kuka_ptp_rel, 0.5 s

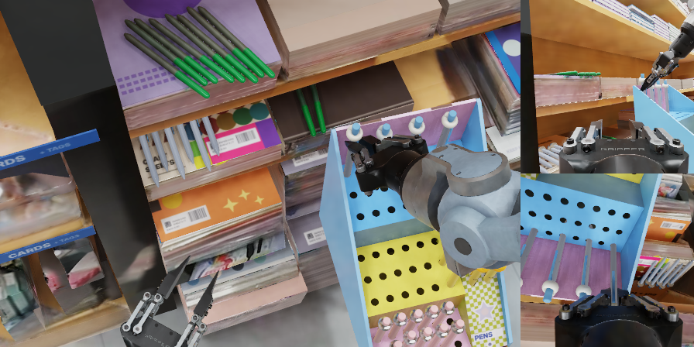R joints -101 -66 52 113 -34 -10 -18, 602 -130 215, 72 20 -67, -27 96 0, 9. L joints 39 -29 30 -106 -43 -32 -6, 496 90 170, 74 -67 11, -66 -75 -9, 39. Camera 115 103 1162, 44 -10 -89, -23 -97 0

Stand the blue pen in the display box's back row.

R: PTP_REL {A1 -1.73, A2 -0.42, A3 -0.11, A4 -0.33, A5 -0.50, A6 -1.46, A7 -0.19}
R: GRIP(0.0)
L: GRIP(40.4)
